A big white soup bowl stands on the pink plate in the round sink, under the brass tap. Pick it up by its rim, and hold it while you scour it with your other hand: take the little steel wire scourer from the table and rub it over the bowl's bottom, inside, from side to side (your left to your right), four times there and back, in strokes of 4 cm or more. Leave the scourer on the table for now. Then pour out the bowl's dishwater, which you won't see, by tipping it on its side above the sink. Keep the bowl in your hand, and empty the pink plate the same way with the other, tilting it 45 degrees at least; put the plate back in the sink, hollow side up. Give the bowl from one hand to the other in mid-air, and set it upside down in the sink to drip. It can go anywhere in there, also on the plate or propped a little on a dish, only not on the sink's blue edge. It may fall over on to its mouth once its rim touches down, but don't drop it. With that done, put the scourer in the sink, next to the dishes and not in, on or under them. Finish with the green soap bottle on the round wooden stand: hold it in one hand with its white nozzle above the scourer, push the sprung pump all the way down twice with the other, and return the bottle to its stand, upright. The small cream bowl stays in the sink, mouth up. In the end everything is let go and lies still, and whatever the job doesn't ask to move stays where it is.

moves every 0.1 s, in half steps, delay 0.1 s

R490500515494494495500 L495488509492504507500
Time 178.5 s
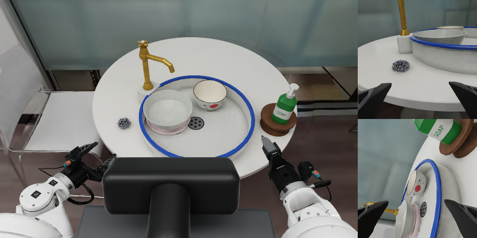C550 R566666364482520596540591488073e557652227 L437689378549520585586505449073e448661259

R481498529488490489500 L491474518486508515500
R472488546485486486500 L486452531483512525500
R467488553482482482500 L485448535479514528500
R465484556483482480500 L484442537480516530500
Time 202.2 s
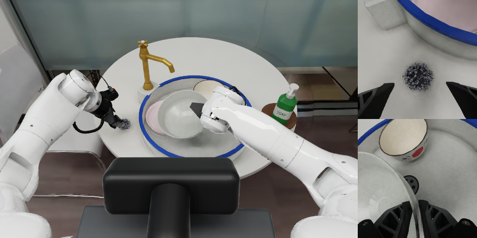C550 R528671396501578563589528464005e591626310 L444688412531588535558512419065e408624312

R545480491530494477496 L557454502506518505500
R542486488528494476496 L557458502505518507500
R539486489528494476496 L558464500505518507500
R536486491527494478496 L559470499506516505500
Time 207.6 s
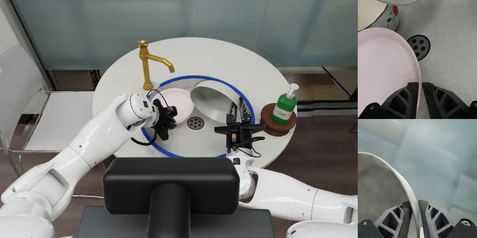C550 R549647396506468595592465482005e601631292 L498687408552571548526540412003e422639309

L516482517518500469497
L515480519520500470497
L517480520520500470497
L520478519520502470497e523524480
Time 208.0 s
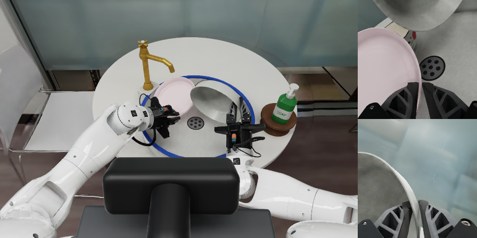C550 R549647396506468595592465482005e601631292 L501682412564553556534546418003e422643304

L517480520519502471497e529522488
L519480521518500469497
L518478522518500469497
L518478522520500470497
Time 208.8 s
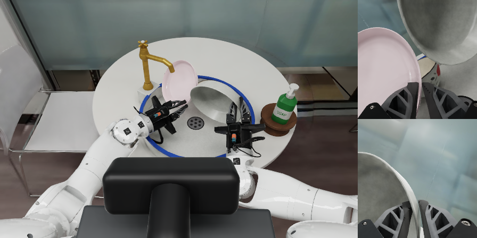C550 R549647396506468595592465482005e601631292 L507674420577508563552550430003e433647304

L504494502
L504494502
L504494502
L503494499
L503494499
L503496499
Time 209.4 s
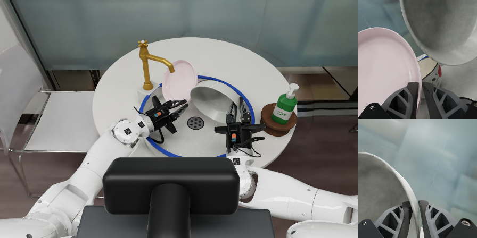C550 R549647396506468595592465482005e601631292 L508673420577508563552550431003e433647304

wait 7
L497506496495502509497
L493512492491502518497
L487516487486502527497
L487524482483502529497
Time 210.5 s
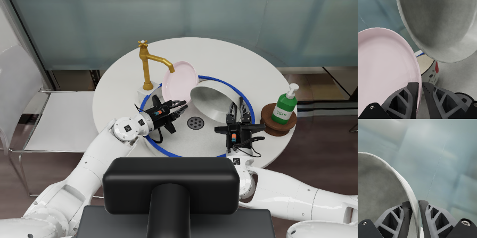C550 R549647396506468595592465482005e601631292 L507676418576521562546550426003e431646304

L485522481485502530497
Re496512489 L484522483484502532497
Re497512487 L486518484484502532497
R501506498 L487516487485504530497
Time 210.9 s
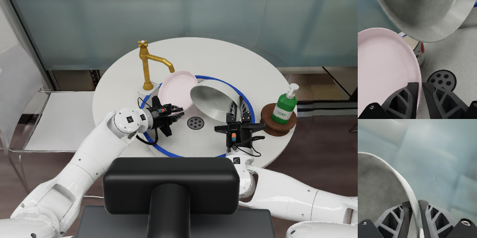C550 R549646396507467594592465482005e600632291 L503682414569545556534548419003e426644305

R498506499 L488516485485504530497
L484518487484502532497
L485516486485502530497
L484516487486502531497
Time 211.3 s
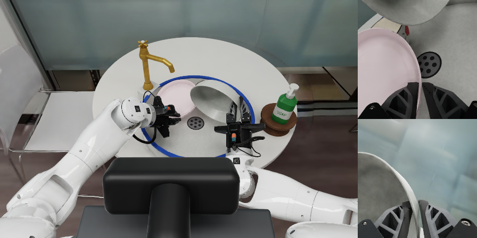C550 R549646396507468594592465482005e600633291 L501686411559564549524544413003e425640308

L486522488486502531497
Re496510489 L488524489486502529497
Re496510489 L493532492489502521497
R503504499 L494536495492502516497
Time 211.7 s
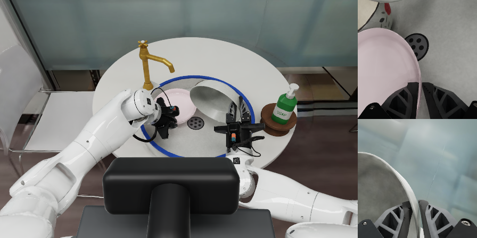C550 R549646396506468594592465482005e600633290 L498692408544580540513538408003e427636314

L493544492491500513497
L492542494493500514497
L495526497495500509523
L500506500498500504523e510506498
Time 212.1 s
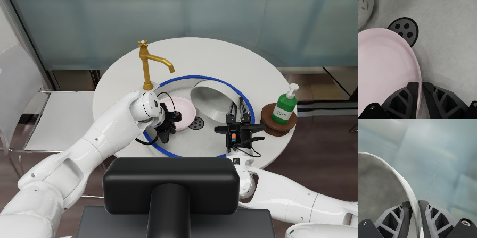C550 R549647396506468595592465482005e600634289 L497699407538586535510534406006e430635316

L499500502500500500516e506506496
hold
L498504499
hold
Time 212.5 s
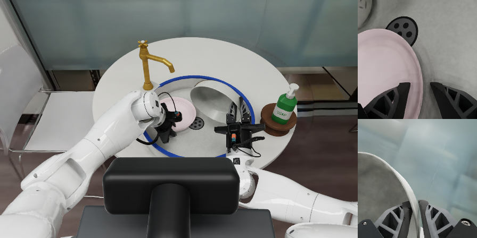C550 R549647396506468595592465482005e600634289 L497700407538586535510534406024e430635316

hold
L488476489
L478450478
L479454485
L495454488514502498500
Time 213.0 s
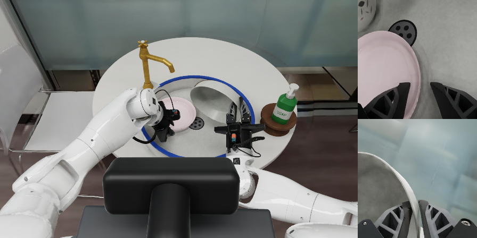C550 R549647396506468595592465482005e600634289 L494693404538586535510534406024e426635314

L510442485524502497500
R500500500498500499496e501506489 L510454485519502498500
R500500500496500498496e502504487 L519462489524504497500
R501502498496500500496 L530456495534504495500
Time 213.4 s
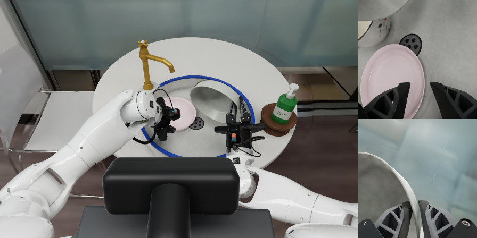C550 R549647396506469595592464482005e600634288 L497682403541577549510549413024e420637309

R501502498496500500496 L539450486535506493500
R503500499495500497496 L539444484537506494500
L522466488521504497500
R503498499 L521466486517504497500
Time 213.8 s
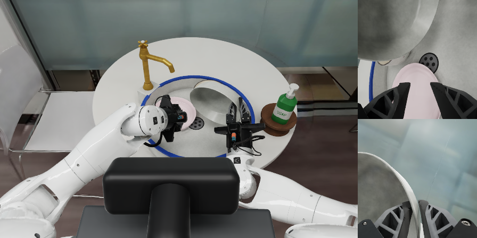C550 R549647396505472596592463484005e601634287 L505672400546563563509567426025e418641304

R502500501498500499496 L523446489526504497500
L525452486524504497500
R502498501496502498496 L520454483521504497500e499514479
R500498500 L522444482524504497500e499514479
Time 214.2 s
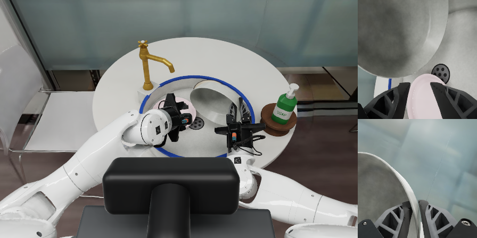C550 R549648396506474596591462484005e601633287 L509662399548550572509578439025e417643301

R500498500498500499496 L524440483523504494500
L525440481522506496509
R502498501496500498496 L522442482522504496509
L520446483520504497505
